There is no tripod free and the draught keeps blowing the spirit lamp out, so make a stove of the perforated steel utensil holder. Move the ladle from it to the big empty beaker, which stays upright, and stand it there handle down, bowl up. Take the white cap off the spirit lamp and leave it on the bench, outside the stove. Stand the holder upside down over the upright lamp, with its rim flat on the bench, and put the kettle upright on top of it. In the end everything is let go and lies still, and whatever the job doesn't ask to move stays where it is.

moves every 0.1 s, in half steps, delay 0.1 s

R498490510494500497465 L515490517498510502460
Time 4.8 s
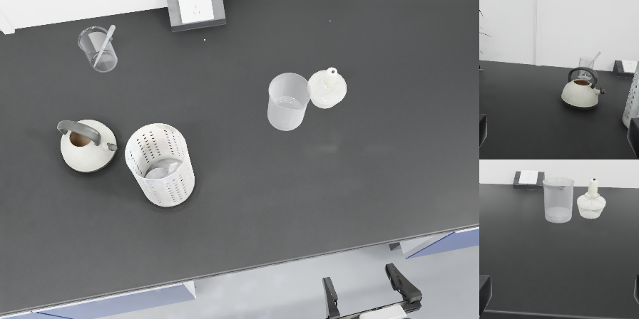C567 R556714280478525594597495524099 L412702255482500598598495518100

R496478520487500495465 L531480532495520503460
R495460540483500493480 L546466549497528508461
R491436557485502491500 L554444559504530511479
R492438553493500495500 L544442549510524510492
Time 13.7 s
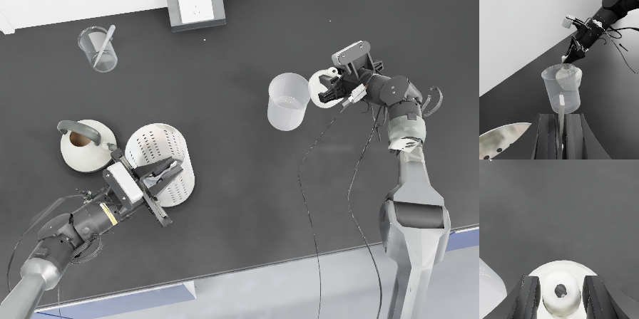C567 R554726394457564563582500557027 L473697327576511564561524424003

R513414498506512503490 L532414502519478497498
R524388500511516504490 L540384495526476501498
R550406505512520502490 L541386485529480507498
R576436508510522500490 L538398481528486513498
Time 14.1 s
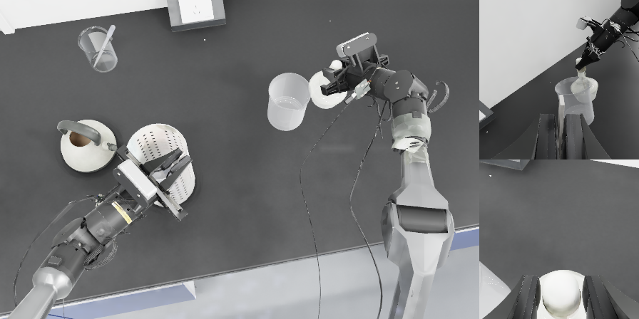C567 R556714394460562567586501551027 L480686328567506574570530435003

R598464510508524499490 L537410478527490519498
R603498513504524499490 L535422476526494523498
R601516517504524499490 L537430476526496523498
R594530517505524497490 L537436474526498525498
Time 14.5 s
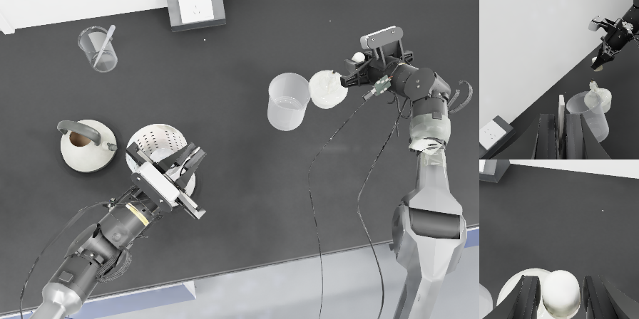C567 R570712395467561572591501541027 L486677325562506578569543442003

R567530514503518496490 L526448480521500518498
R560546515500516498490 L524450480519502520498
R560554515500516498490 L526450478520502522498
R570564517501518496490 L533448476524502527498
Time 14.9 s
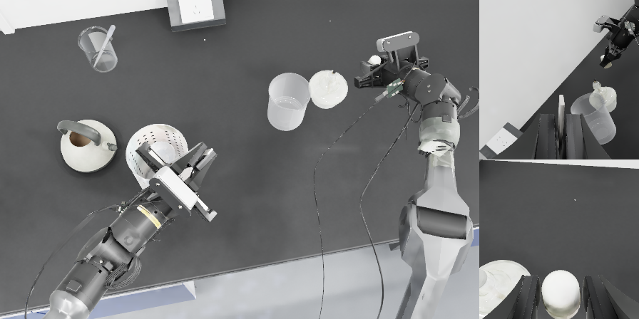C567 R578719396473562573594501534027 L490674324561509579565552444003

R559548513501516496490 L526452478522504522498
R557548512501516496490 L524454480520504522498
R557552512503516496490 L524456480520502524498
R561558513501516496490 L526454478523502529498
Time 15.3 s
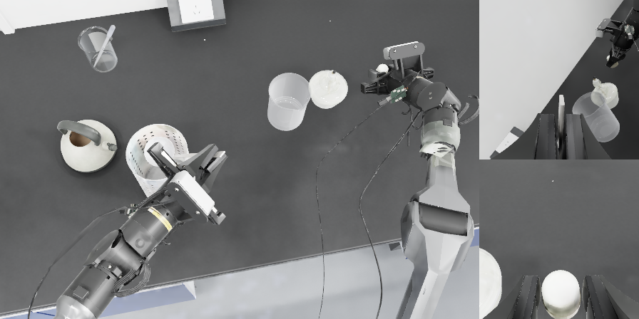C567 R585728397479564574596500527027 L494672322560512579558561447003

R557568511501516496490 L524454478524502537498
R551570507501514496490 L522454480523500539498
R535560509503510496490 L513458484523496543498
R523552506504506499490 L508462487522496547498
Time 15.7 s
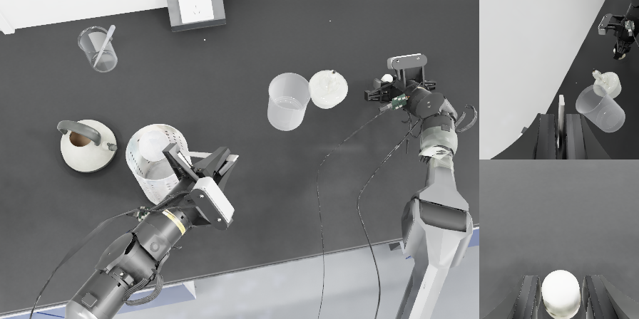C567 R591741397484566574598501521027 L499670320556519580546573450003

R517530505 L499466492522494549498
R515510505 L494470497521496551498
R517498505 L490476500522496549498
R518494503 L489482504522496549498
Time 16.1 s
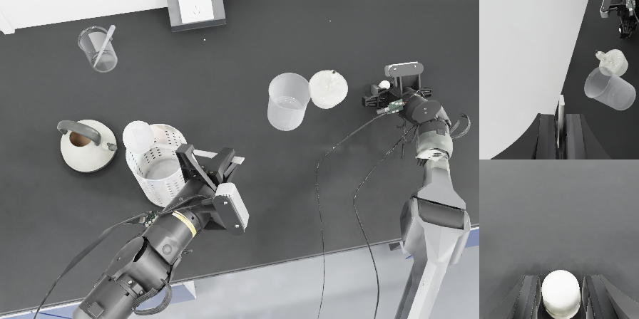C567 R590745398483565574598502521027 L499668319548527583529585455003

R518494503503502496537 L488486508522496549498
R518496503503502496537 L486486512523496553498
R514496503503502496525 L481486513525494553498
R509494504503500496506 L479486514527494554498
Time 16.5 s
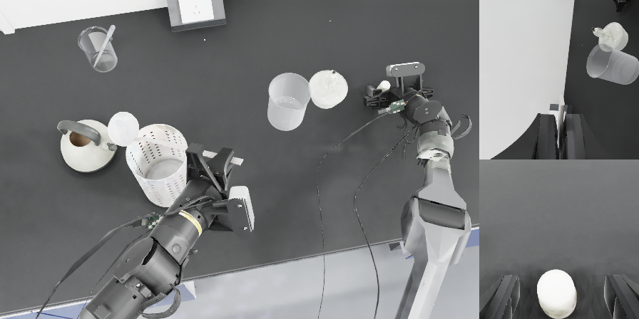C567 R592745398484565575598501520062 L498670319540534585511590459003

R504468491499502492481 L479484516525494551498
R500442478494504487481 L477482516525494551498
R500438476494504487491 L479480514523494543498
R482428476496502489500 L477478514523494539498
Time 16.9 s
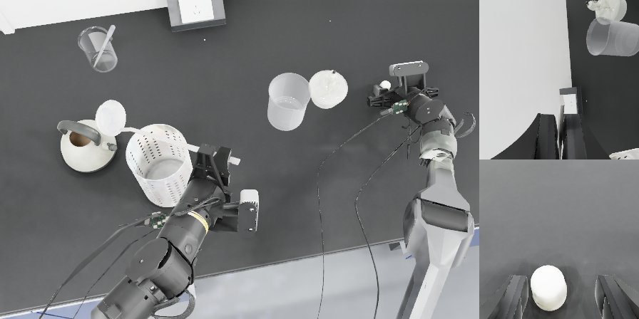C567 R595739396490566574598496517045 L496672321531537588493593463003

R462430473496498491500 L477476514523494539498
R447434468493498493500 L475476516523494541498
R441434469495496493500 L473476515523492543498
R441434469498496491500 L471474515523492543498
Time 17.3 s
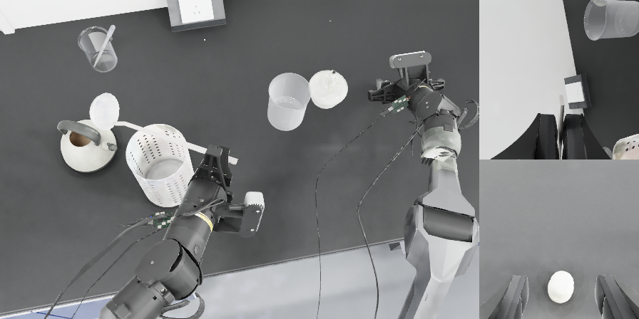C567 R589727392492568573598492518045 L495673322524537590482592466003

R441436467498498491500 L470474517525492543498
R460460476497498493500 L473470513522494535498
R460464476497498493500 L471470513522492537498
R452462473497498493500 L469468515523490539498
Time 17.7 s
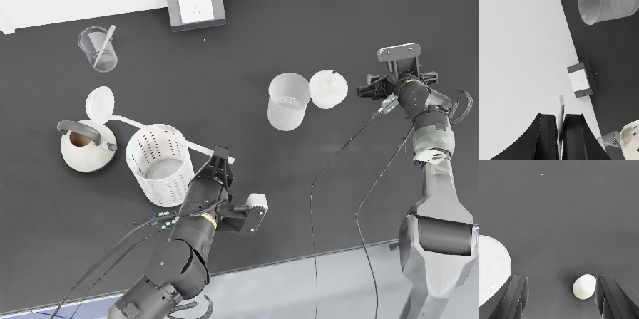C567 R581717388493568572597489520045 L494674323518537591471591469003

R447454468497500493500 L467468516525490543498
R459464478 L471468515522492537498
R455464479501498494500 L469466515522490537498
R450466474501498494500 L467466514523490539498
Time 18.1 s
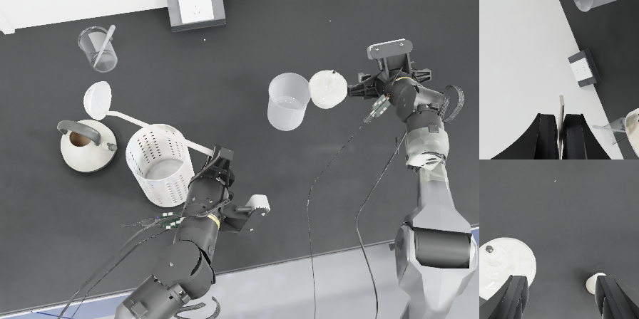C567 R573709384493569572597488521045 L493676324512537592462588470003

R445462469501498492500 L465466514525488543498
R461472481501498494500 L467462512524490537498
R457470480501498494500 L467462512524488537498
R450470474501498494500 L465462514525488539498
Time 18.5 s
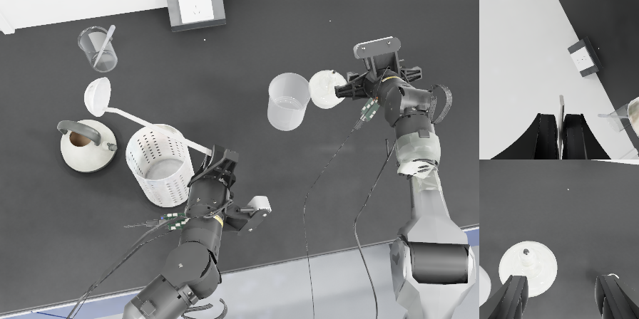C567 R565702379493568573596486522045 L492677324507535593453584472003

R445464469501498492500 L463462515527486544498
R461476481503498492500 L465460514524488537498
R457476480503498492500 L463458512523488539498
R452476475503498492500 L461456511525486541498
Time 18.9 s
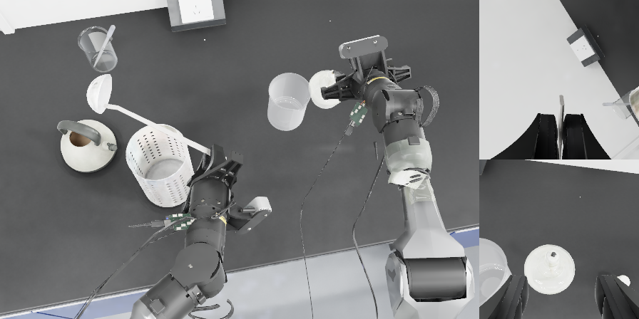C567 R557694375493567574596485524045 L491679325502533594444579474003

R447470470503498492500 L461454511527484544498
R461480481503498492500 L463452512526486537498
R459480480503498492500 L462448509528486538498
R454480475503498492500 L460444509529484540498
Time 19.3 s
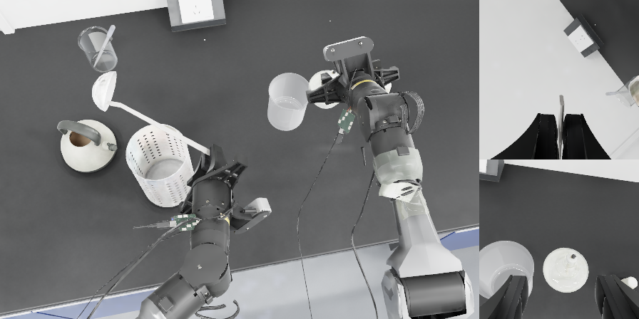C567 R549688370492566575595483525045 L490680326496530595436573474003

R447474470503498492500 L458442508530482544498
R461484481503498492500 L460444507528484538498
R459484480504498491500 L462442507528484538498
R455482478506498491500 L460440507529484540498
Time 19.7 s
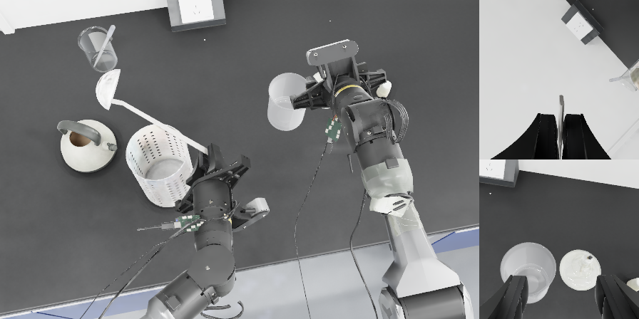C567 R541682364491565575595483526045 L488681327491527596429566475003

R447474470506498491500 L458440507532482545498
R461486483506498491500 L462438505530484538498
R461486483506498491500 L465452504527484540498
R457482480508498489500 L469466504525484543498
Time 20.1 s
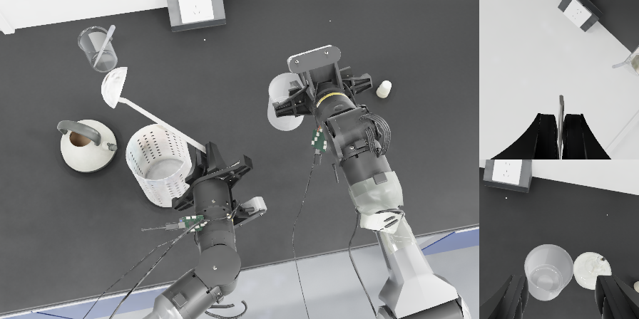C567 R533676358490563577594482527045 L487681328486522596423559475003

R448476472508498489500 L468474506524484547498
R461484483508498489500 L469466502523486541498
R461484483508498489500 L471478503519488540498
R455478479510498490500 L475488505517488542498
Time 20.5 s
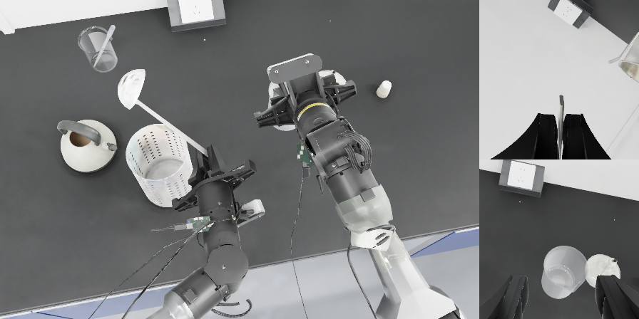C567 R525672351489562578594480529045 L487688329482522596417549474003

R448472474512498490500 L477502506514488545498
R462480487512498490500 L475486505517488540498
R462480487512498490500 L471458501523490531498
R457478482512498488500 L469436500526490525498
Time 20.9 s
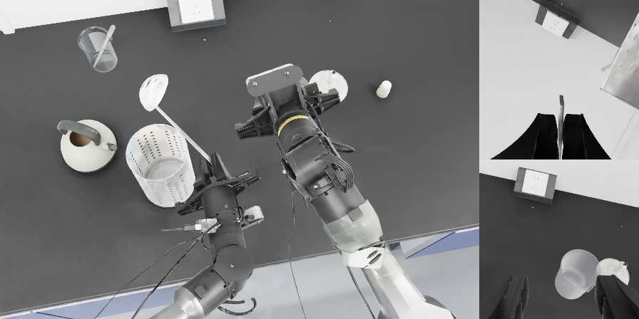C567 R517667345487559579593479530045 L488697330480525595412539471003

R446472474514498488500 L467426500529490522498
R460480486514500488500 L467424500529490522498
R460480486514500488500 L467426500527490521498
R455480481516500489500 L472430499525490519498
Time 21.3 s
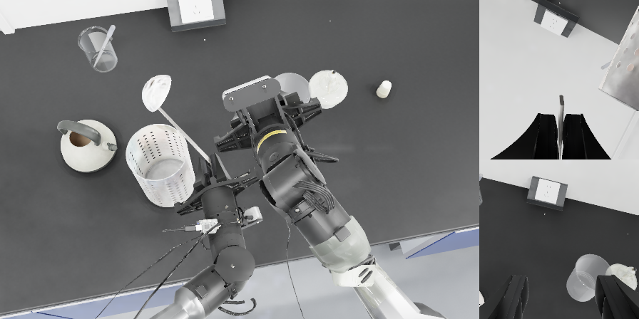C567 R509662338485556581592478532045 L487696330478522595412537471003

R446476474518500489500 L478438500522492514498
R460482486516500489500 L484450499518494513498
R460482486516502489500 L492464501512498510498
R454480483518502489500 L498478502509500508498
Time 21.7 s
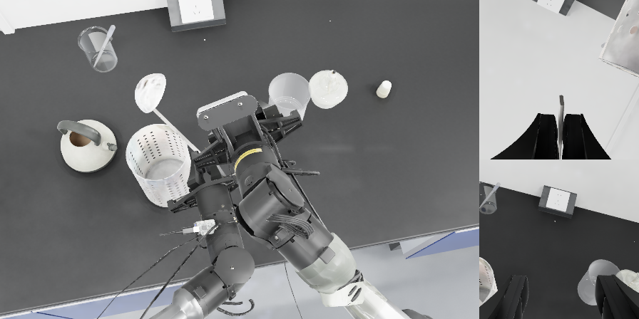C567 R501658332483553583591477533045 L484690330474514596411534471003

R444476475520502489500 L502490502
R455486490519500487500
R452492493519502487500
R443496491521502488500
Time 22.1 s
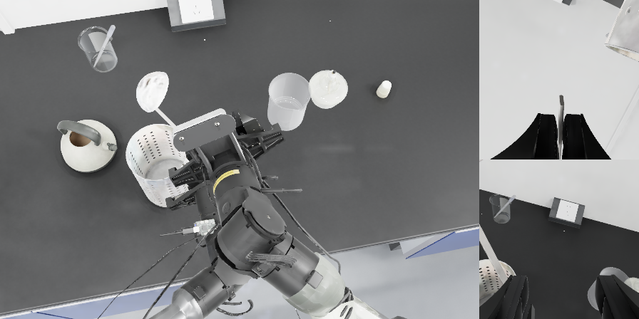C567 R493653324480548585591476535045 L484688330474511596410533472003

R435494486523502488500
R446498494521502488500
R454498498521504488500
R459498503521506488500
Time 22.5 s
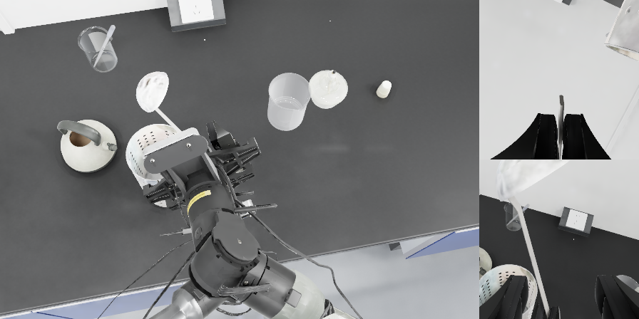C567 R484651319477544587590476536045 L484688330474511596410533472003

R461498503521506488500
R467500504521506488500
R470500507519506487500
R474500509519506487500
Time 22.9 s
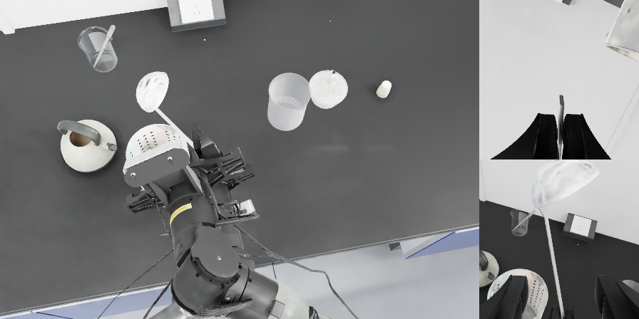C567 R479650315476541588590475536045 L484688330474511596410533472003

R479500512519506487500
R480502511519506487500
R480500511519506487500
R480500511519506487500
